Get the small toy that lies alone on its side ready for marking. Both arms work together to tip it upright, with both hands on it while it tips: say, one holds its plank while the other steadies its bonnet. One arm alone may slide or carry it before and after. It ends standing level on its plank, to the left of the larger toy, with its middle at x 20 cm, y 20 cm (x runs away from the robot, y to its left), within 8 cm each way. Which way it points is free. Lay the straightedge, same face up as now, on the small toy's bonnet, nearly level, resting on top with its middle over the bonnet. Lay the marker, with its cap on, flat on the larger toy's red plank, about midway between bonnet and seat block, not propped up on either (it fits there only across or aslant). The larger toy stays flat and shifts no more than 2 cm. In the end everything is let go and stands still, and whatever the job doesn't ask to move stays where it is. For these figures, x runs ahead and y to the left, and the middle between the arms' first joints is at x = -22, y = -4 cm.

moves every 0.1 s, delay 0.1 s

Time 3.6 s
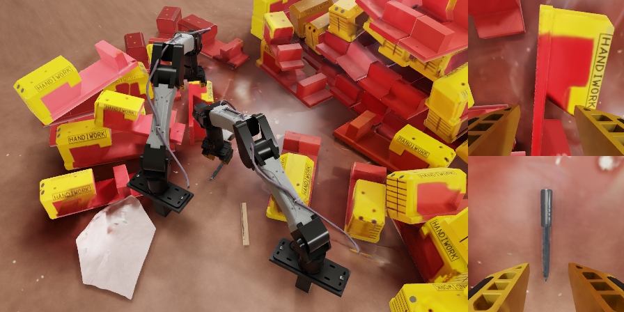C547 R488769493507599511589498454042 L458749574497598518598500518058

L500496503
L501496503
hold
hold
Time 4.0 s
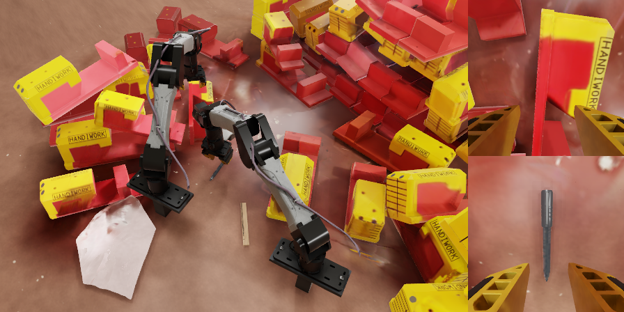C547 R488769493507599511589499454042 L458748575497598520598500518058

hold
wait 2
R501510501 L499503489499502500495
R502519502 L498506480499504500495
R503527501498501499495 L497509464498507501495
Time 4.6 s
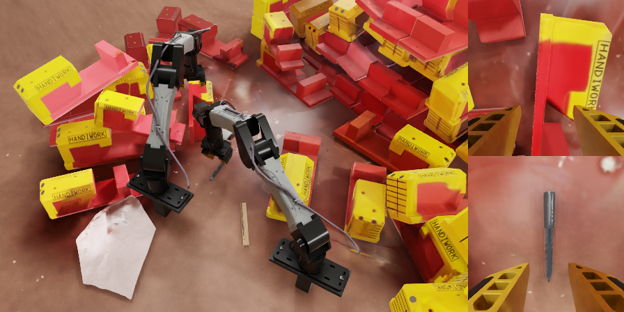C547 R487769495506599513589501454042 L458752574497598519598500518054

R505532499497501498495 L496501458500509500500
R505527500 L498498467503509500500
R504518503 L500503477503508499500
R503510505 L501514485501506499500
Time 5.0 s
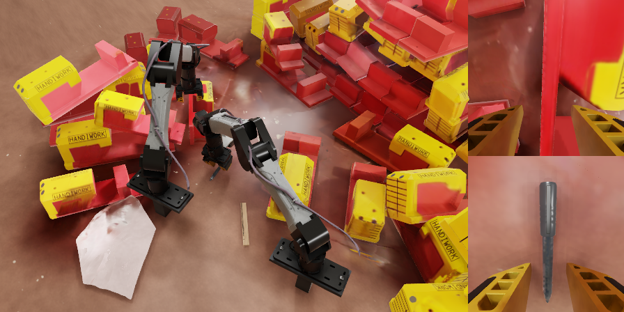C547 R488779493508599510588498453037 L456758564497598520599501512052

R504509504 L501522487499504499500
R505511502 L502520491500503499500
R504511502 L502523490498503499500
R504509501 L501520487496503499500
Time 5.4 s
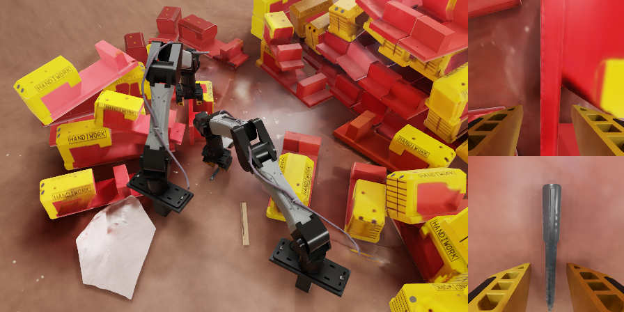C547 R488781494507599511588499453037 L456762564497597523599500510052

R504508502 L501519486496502499500
R504507502500500500469 L501519486496502499460
R504507501499500500469 L501518486496502500460
R505507499498500499488 L501515485495502500477
